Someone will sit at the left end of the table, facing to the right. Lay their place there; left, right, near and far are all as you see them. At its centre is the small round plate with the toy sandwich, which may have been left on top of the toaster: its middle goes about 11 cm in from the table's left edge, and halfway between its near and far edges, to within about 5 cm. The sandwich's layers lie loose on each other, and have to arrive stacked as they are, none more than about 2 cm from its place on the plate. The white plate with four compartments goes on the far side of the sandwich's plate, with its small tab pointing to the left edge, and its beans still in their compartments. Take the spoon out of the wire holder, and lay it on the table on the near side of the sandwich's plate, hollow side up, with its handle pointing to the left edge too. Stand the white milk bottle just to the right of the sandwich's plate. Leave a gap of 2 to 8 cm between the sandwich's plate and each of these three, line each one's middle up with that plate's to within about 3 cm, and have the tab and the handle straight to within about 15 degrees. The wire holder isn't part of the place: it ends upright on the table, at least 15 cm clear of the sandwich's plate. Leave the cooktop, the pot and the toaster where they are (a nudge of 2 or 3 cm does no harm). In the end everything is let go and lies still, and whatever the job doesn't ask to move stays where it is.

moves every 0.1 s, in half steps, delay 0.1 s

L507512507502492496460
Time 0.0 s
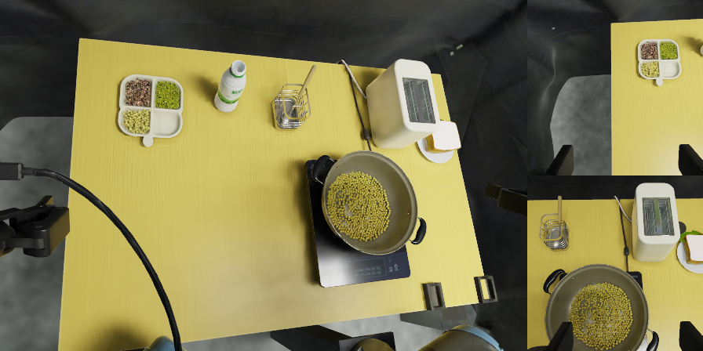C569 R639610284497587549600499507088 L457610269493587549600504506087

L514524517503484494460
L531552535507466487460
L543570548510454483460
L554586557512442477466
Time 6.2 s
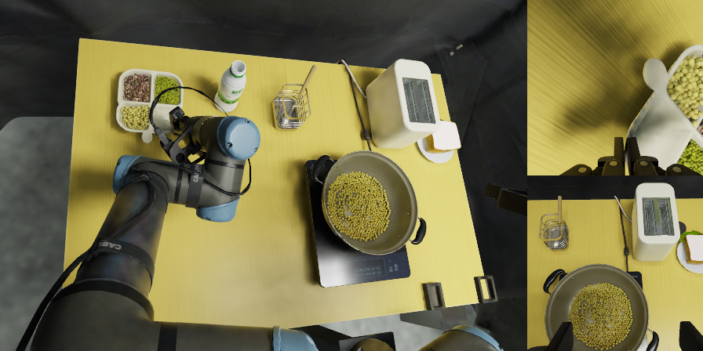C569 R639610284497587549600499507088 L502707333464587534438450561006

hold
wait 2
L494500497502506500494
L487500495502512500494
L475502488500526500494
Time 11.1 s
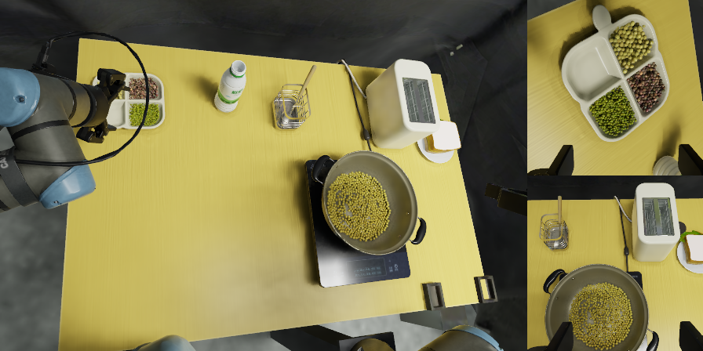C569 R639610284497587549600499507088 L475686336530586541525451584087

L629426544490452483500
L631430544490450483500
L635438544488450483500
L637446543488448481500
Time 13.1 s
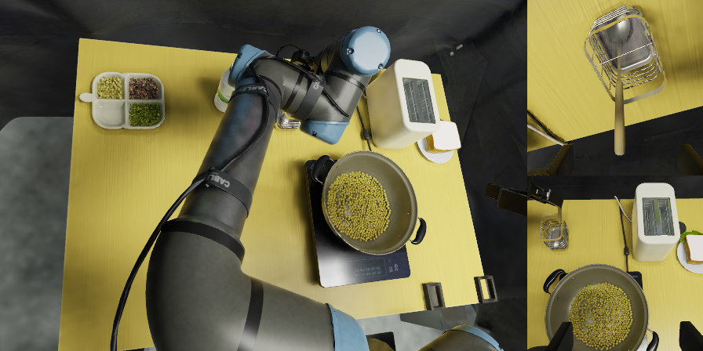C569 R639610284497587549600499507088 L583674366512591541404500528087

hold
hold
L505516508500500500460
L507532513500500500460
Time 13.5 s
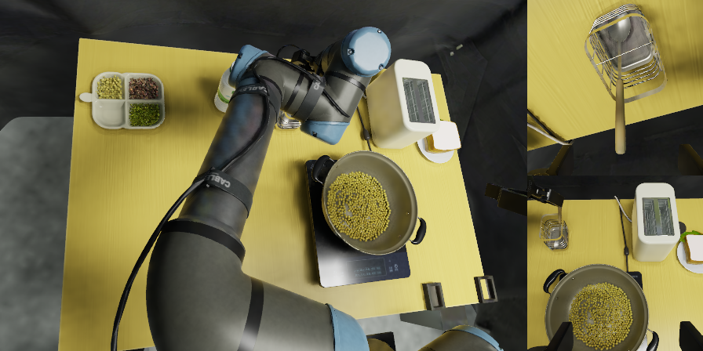C569 R639610284497587549600499507088 L583674366512591541404500528087

L510556525500500500460
L513566531500500500467
L511562529500500500483
L508548523500500500490
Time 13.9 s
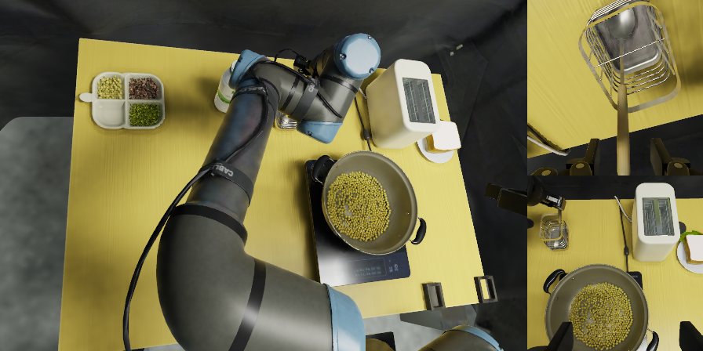C569 R639610284497587549600499507088 L585684371511591540404500528042

L503522512
L503508508
hold
hold
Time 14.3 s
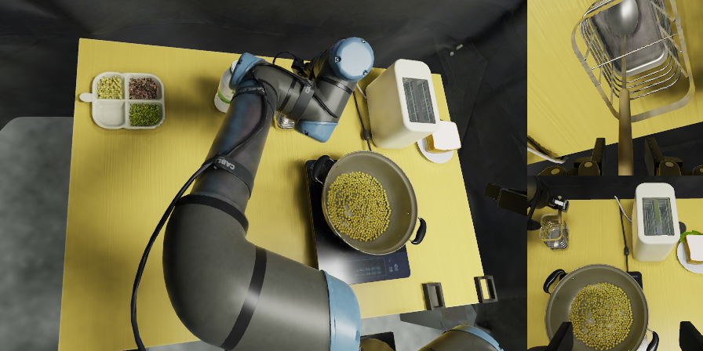C569 R639610284497587549600499507088 L586689373511591540404500528037

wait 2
L500498500500500500463
L500498500500500500463
L500498500500500500463
L500498500500500500480
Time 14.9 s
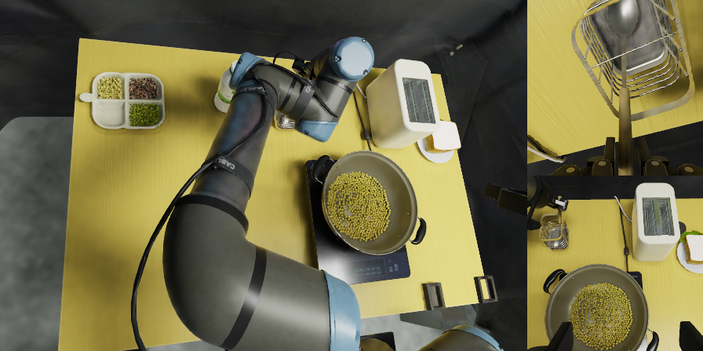C569 R639610284497587549600499507088 L586689373511591540404500528016

L500498500500500500488
L500498500500500500488
L499486508500500500488
L498472516
L495450533
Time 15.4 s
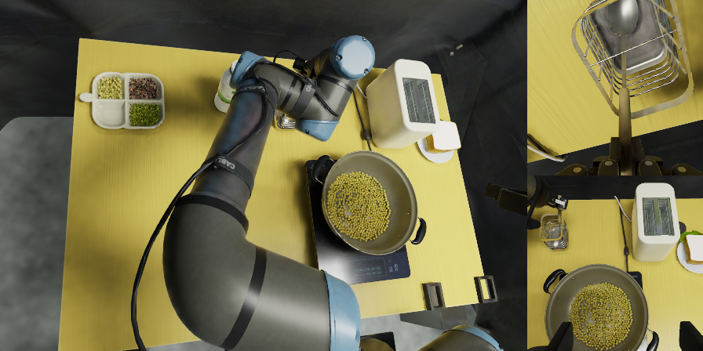C569 R639610284497587549600499507088 L586688373511591540404500528012

L494442541
L492432547
L492432547
L492432547
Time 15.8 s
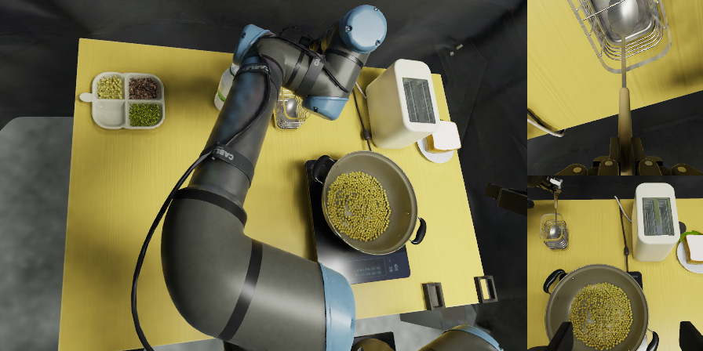C569 R639610284497587549600499507088 L585676381511591541404500528012

L492434547
L494446539
L495460531
L497482514
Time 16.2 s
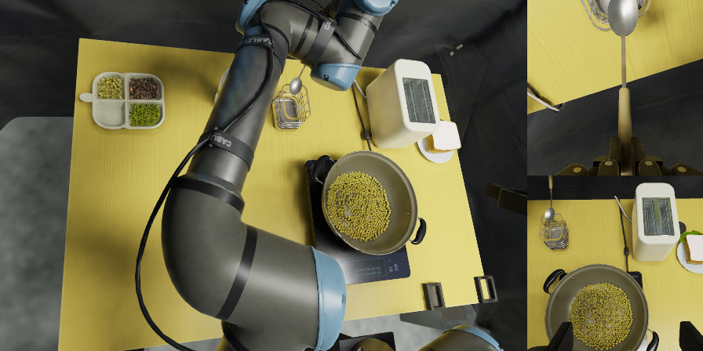C569 R639610284497587549600499507088 L583664389511591541404500528012

L499494506
L500504500
L500504500
L500504500
L500504500
L500504500
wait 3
L487502487498494498490
L473500472496490496490
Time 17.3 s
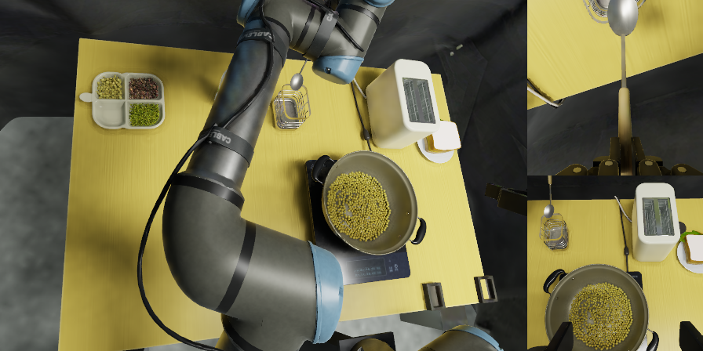C569 R639610284497587549600499507088 L583663390511591540404500528012

L440496441491476491490
L420488421489466487490
L401490403485456485490
L398490401483456486490
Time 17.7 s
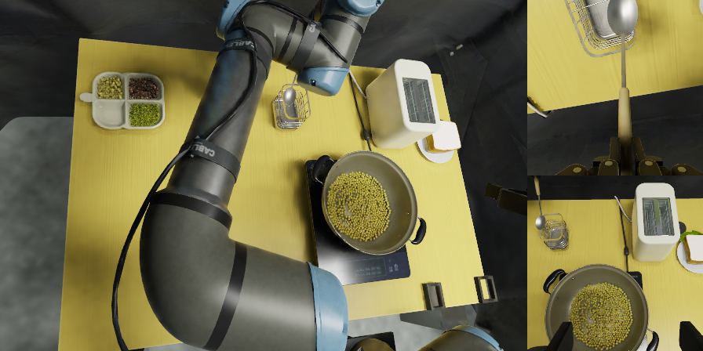C569 R639610284497587549600499507088 L572664379510593536401507512012

L396490397483456486490
L396490397483456486490
L396492395485456485490
L396492397483456486490
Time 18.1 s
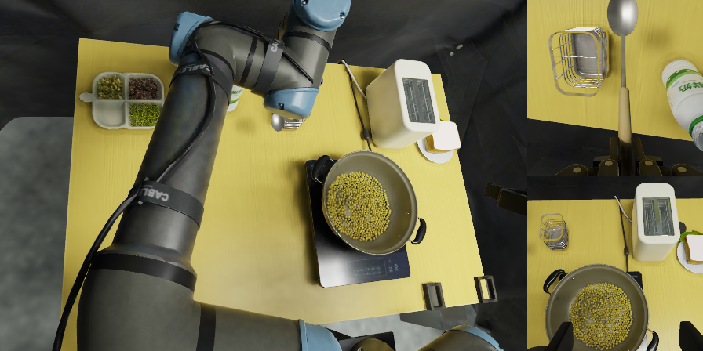C569 R639610284497587549600499507088 L553664360510596528403515483012

L396494397483456486490
L396494397483454486490
L396504395483454486490
L398510397483456486490
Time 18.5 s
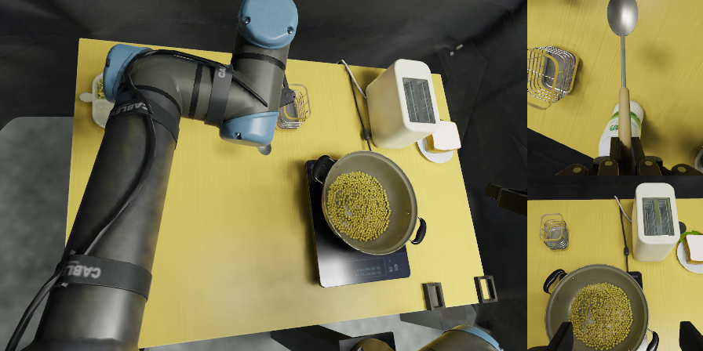C569 R639610284497587549600499507088 L534664341512597520413520455012

L398522399483456486490
L398526399485456487490
L400538401485458487490
L405544404485458487490
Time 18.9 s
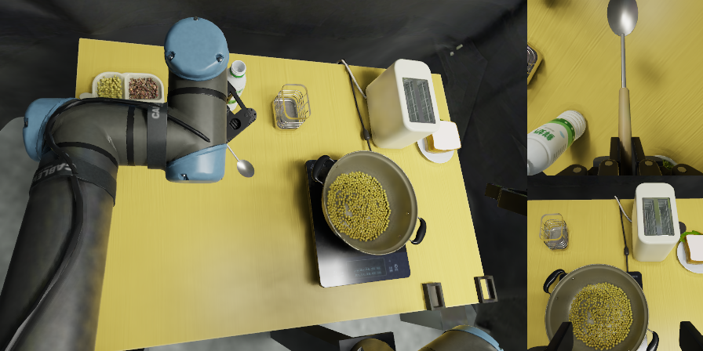C569 R639610284497587549600499507088 L518668325516598513429520433012

L407552406485460485490
L407554406485458487490
L405556406485460487490
L405556408483460488490
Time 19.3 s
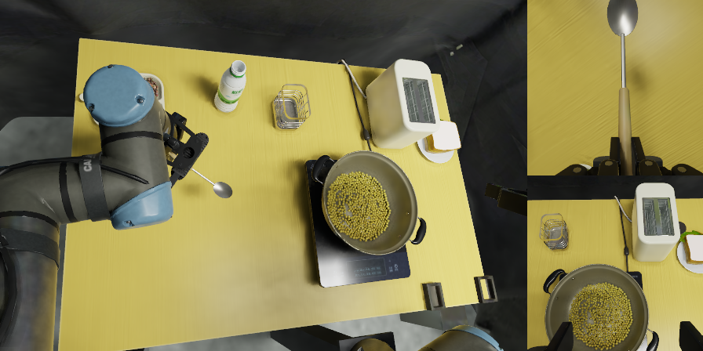C569 R639610284497587549600499507088 L498679305522597507453517413012

L405556408485460485490
L407558408485460487490
L407558406485458487490
L407558408483460488490
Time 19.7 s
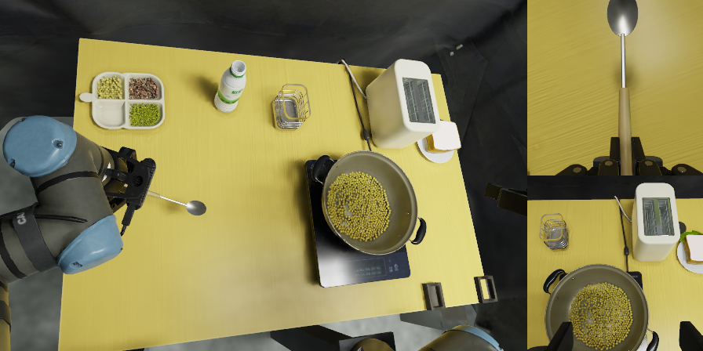C569 R639610284497587549600499507088 L481690288529596503478510403012

L407558406483458488490
L407560408485460487490
L431572432489470491490
L456584460493482495490
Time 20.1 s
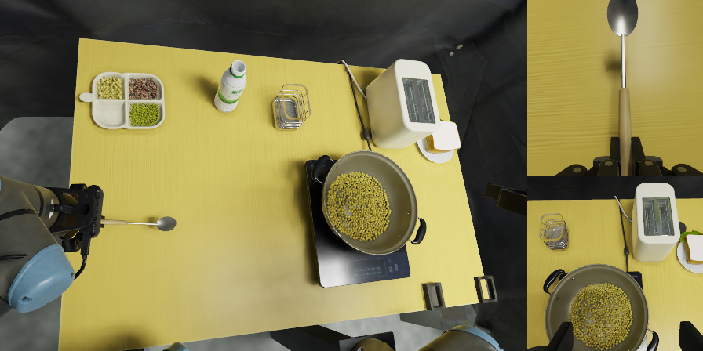C569 R639610284497587549600499507088 L465701272536593502504501400012

L487570485498494498490
L493548493
L500528500
L500526502
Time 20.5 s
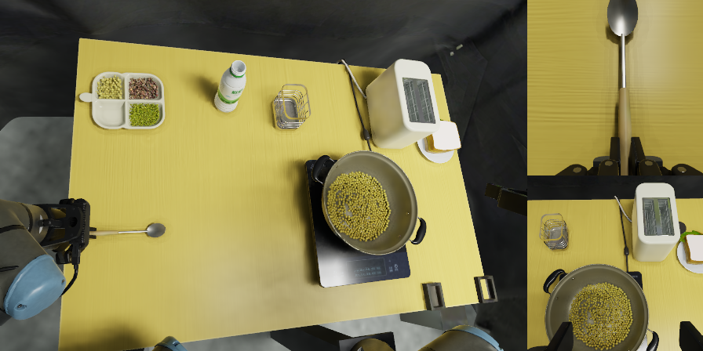C569 R639610284497587549600499507088 L461712268537593502509499400012

L500516500
L500506500
hold
hold
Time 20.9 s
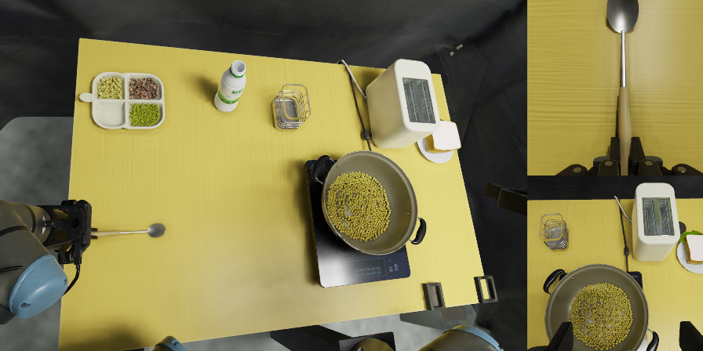C569 R639610284497587549600499507088 L461715268537593502509499400012

hold
R513514505500504504460 L500498500500500500523
R525528512501510510460 L500498500500500500523
R555562525502520520460 L498498502500500500523
R575584533501528528460 L498498502500500500513
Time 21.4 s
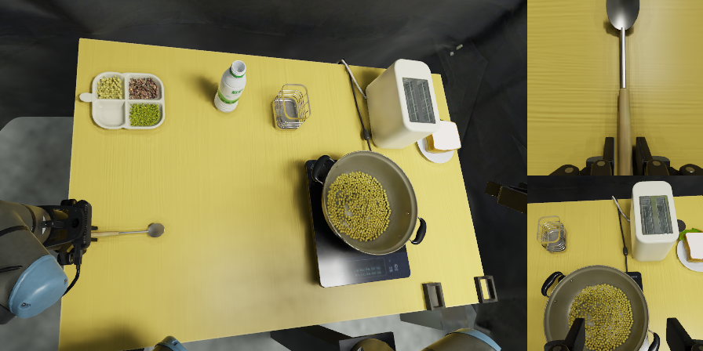C569 R642613285496587549600503503063 L461715268537593502509499400028

R594604539501534534467 L500482502
R594606541501536534473 L502466500
R596608543503536534486 L498422500500494502500
R598608543501536536500 L498394500500488502500
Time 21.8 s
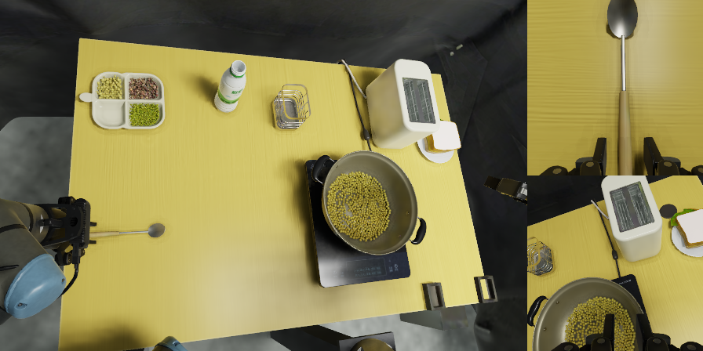C569 R658631292489585552596523483021 L461711268537593502509498400035

R598608541501536536500 L494372501498468504500
R596608541501536536500 L492372503496452504500
R596608541503536534500 L490376501496440504500
R598608543503536536500 L490380503496438504500
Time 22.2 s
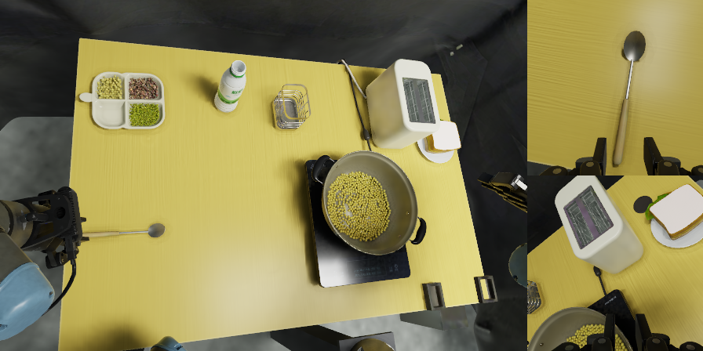C569 R676650300482581557582544463021 L460689268534594508530497405035

R598608541501536536500 L492384501496436504500
R598610541501536536500 L490382501497436506500
R596606543501536536500 L490382499497436506500
R597606545503536536500 L490384501497438506500
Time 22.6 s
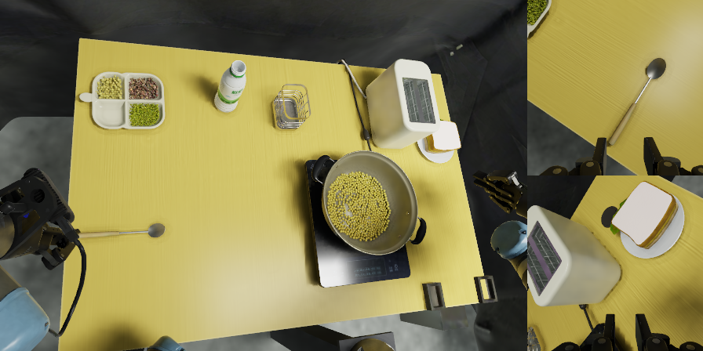C569 R691667307479576561563559449021 L459670269527595517561497421035

R596606543501536536500 L490384501496436504500
R598608543501536534500 L492384501496438504500
R579612545501530528500 L492388499496438504500
R559616551502524524500 L492392499497442506500
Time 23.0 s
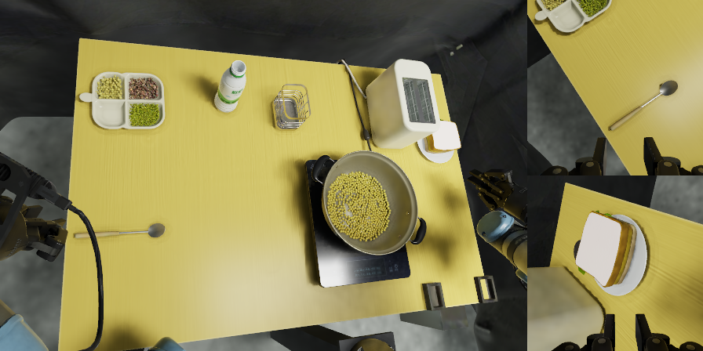C569 R711689316477570568532571438021 L457647269514596524590498456035

R524594542501512514500 L494420499498456504500
R509568531501506506500 L496444500498470504500
R497530514 L498476500500486500500
R499514506 L498488500
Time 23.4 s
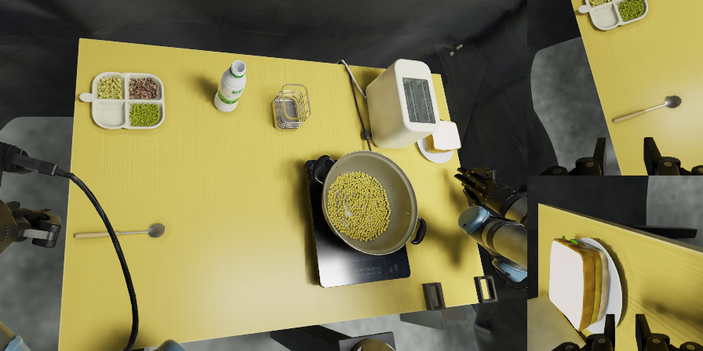C569 R716705322477567570521574436021 L456633269505597525598500480035

hold
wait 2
R497506512
R494514523
R489522537
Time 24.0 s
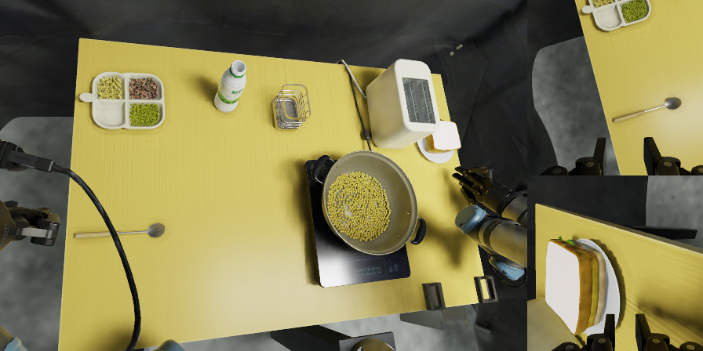C569 R715706324477567570521574436021 L456632268505597525598500482035

R490526541
R490522539
R491520533
R492514525
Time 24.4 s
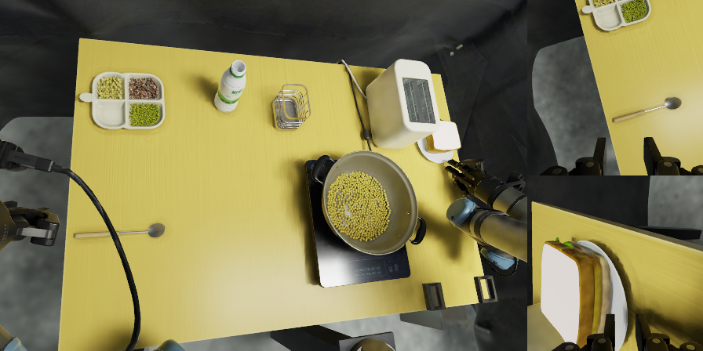C569 R714710330477567570521574436021 L456632268505597525598500482035

R494514521
R497506510
R499504506
hold
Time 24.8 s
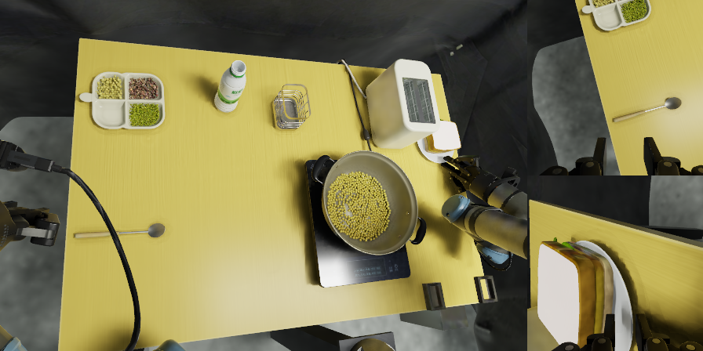C569 R713712333477567570521574436021 L456632268505597525598500482035

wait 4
R498502502
R498504504
R499504506
R499502506
R498502504
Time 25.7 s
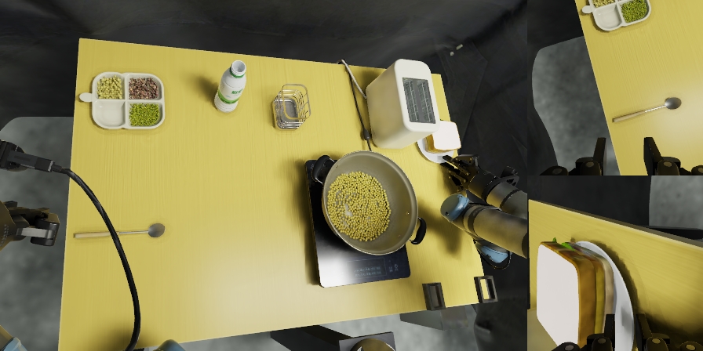C569 R713713334477567570521574436021 L456632268505597525598500482035

R498504504
R500504502
R500504502
R500504502
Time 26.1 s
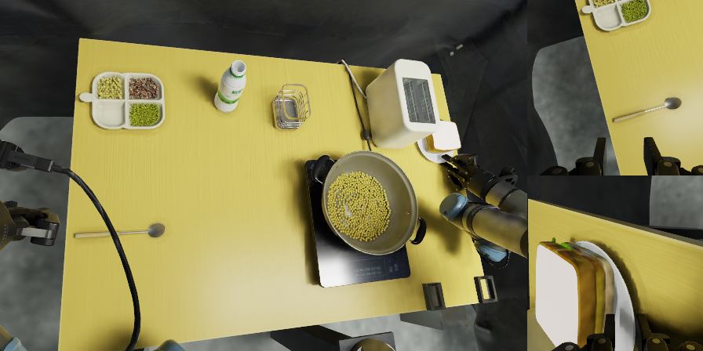C569 R712713335477567570521574436021 L456632268505597525598500482035

R498506504
R498506502
R500500500
R500500500
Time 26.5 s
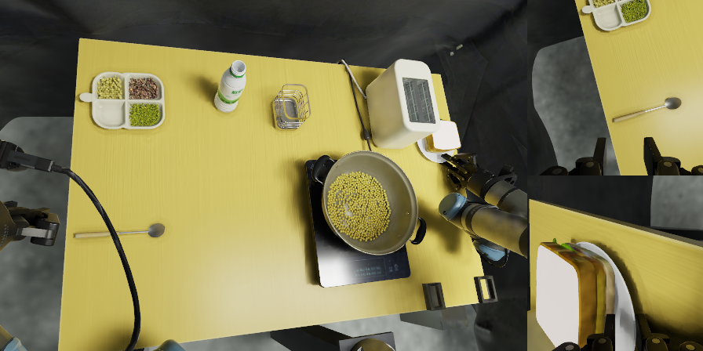C569 R712714336477567571521574437020 L456632268505597525598500482035

R500498500
R500496500
hold
R500496500502500500480
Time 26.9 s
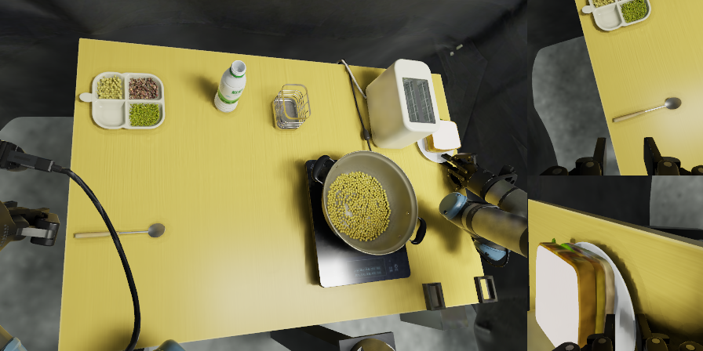C569 R712713336477567570521574436020 L456632268505597525598500482035

R500498500502500500480
R500498500502500500481
R500502498500500500495
R500502498498500500495
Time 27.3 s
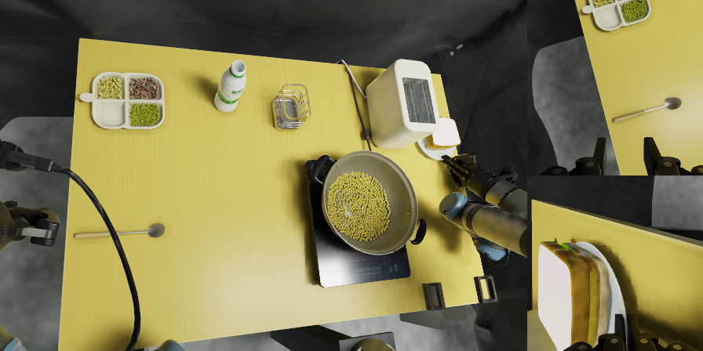C569 R712713336477567571521575437006 L456632268505597525598500482035

R500500498500500500495
R500494498504500502495
R500486500510500503495
R500476502516500504495
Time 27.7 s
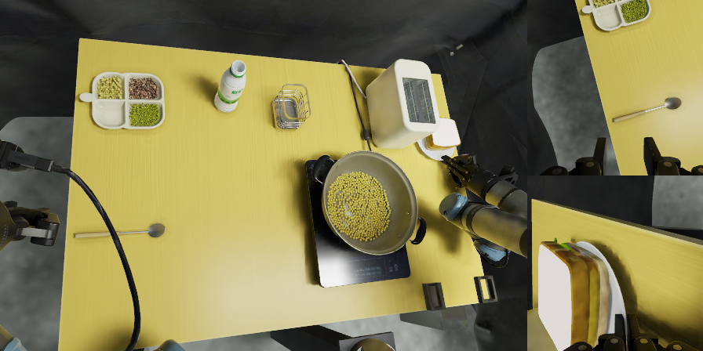C569 R712712336477566572521575438005 L456632268505597525598500482035

R502468502521500506496
R502458502521500506496
R500450500521500508497
R500450502519500506497
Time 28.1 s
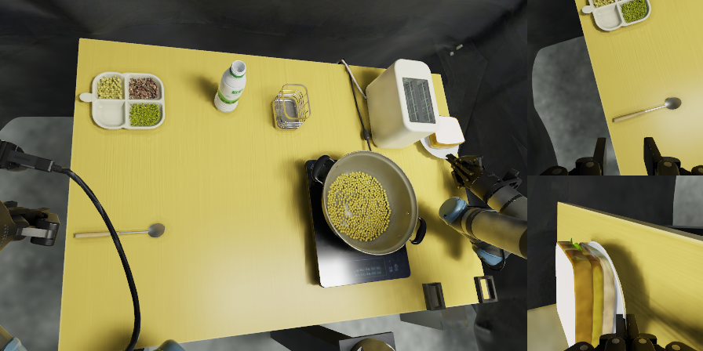C569 R712707336475556579517583447004 L456632268505597525598500482035

R502456502516500504497
R502476502510500501497
R502488502
hold
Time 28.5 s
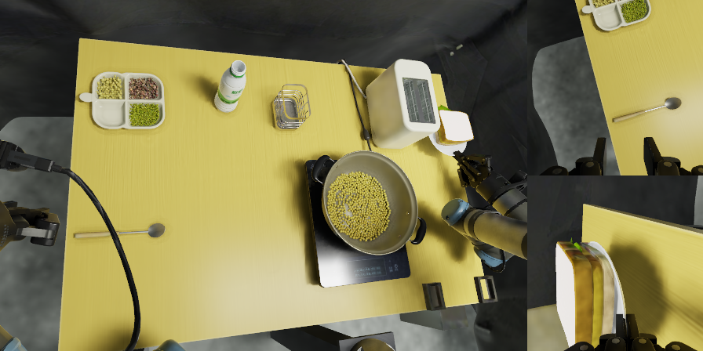C569 R712700336473549583515587454004 L456632268505597525598500482035

hold
hold
R498484500
R496470500
R490438499500498500497
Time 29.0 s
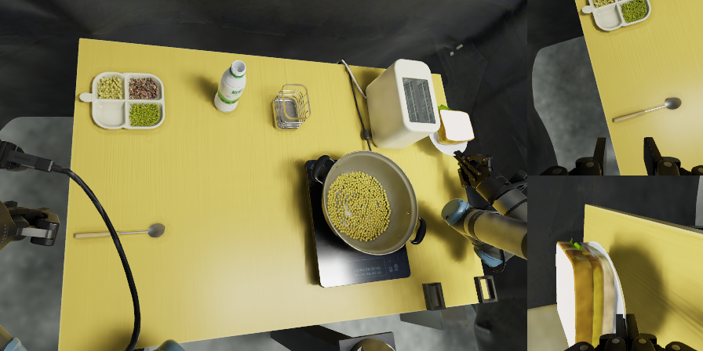C569 R712699336473548583515588454004 L456632268505597525598500482035

R486418497500496500497
R480384496500494500497
R476368496500492500497
R463356495500490500497
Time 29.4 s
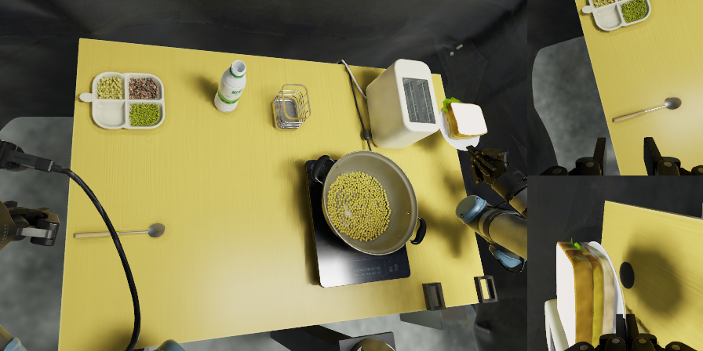C569 R710684335471549583516587454004 L456632268505597525598500482035

R455358494500488500497
R433372490502484500497
R416386486502480500497
R392418482502474498497
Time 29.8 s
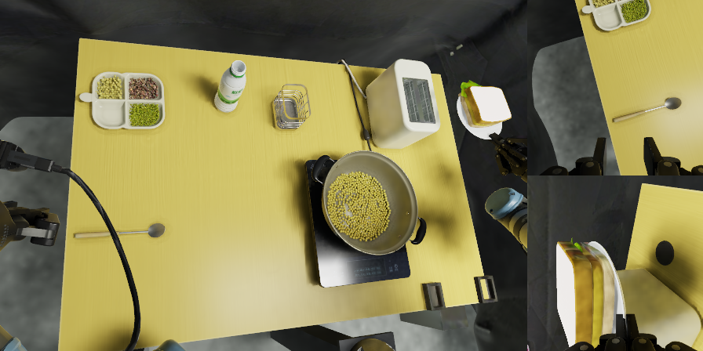C569 R701659334465548580519588456004 L456632268505597525598500482035

R380438479500470498497
R369472478500468500497
R367488478500468500497
R366502480500468500497
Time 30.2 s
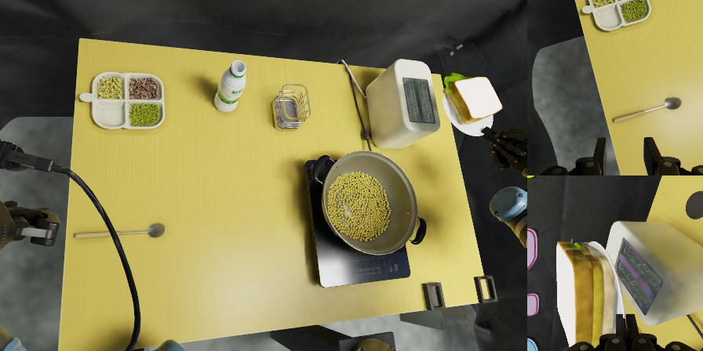C569 R679650330451548572528587460004 L456632268505597525598500482035

R364502481500468500497
R364502481500468500497
R364504481500468500497
R364504481502468500497
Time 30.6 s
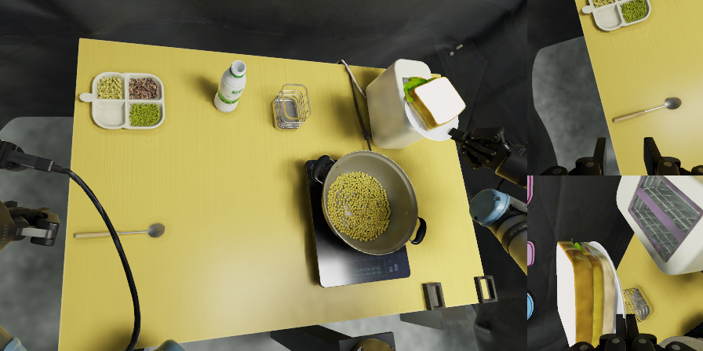C569 R655650327437549561535587466004 L456632268505597525598500482035

R362504481500468500497
R360504481500468500497
R360504483500468500497
R360504483502470500497
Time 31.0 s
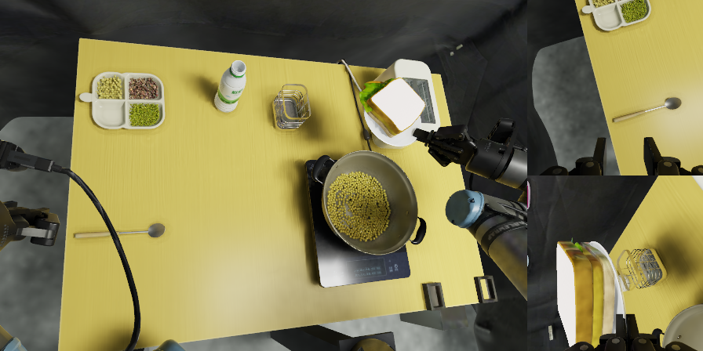C569 R630651324426549547541587474004 L456632268505597525598500482035

R360504483502470500497
R360504483500468500497
R360506483500468500497
R358504485500468500497
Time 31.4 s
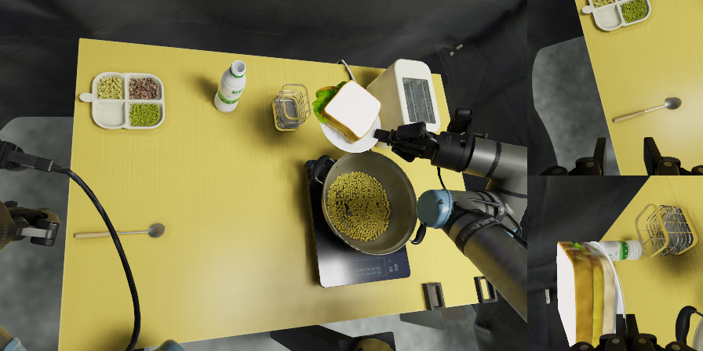C569 R605652321419548532545587483004 L456632268505597525598500482035

R356504485500468500497
R356504487500468500497
R354504486500468500497
R354506486500468500497
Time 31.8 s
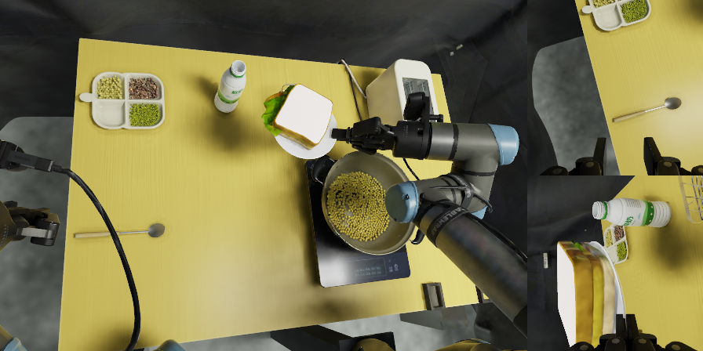C569 R579653318414549515548587492004 L456632268505597525598500482035

R352504486500468500497
R354506486500468500497
R352504486500468500497
R352506484500468500497
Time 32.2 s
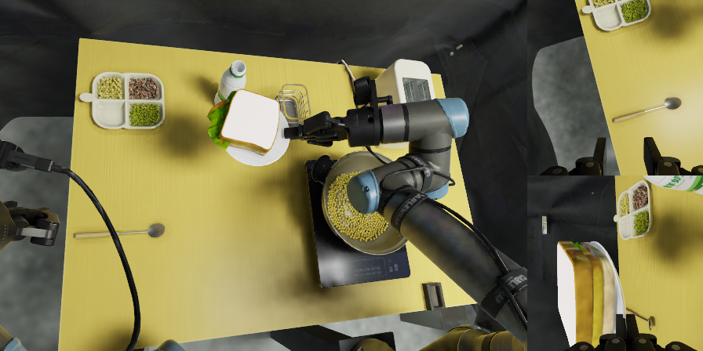C569 R552654316413549498549587501004 L456632268505597525598500482035

R350508484500468500497
R354524484500470502497
R354536486500472502497
R366564484500476500497
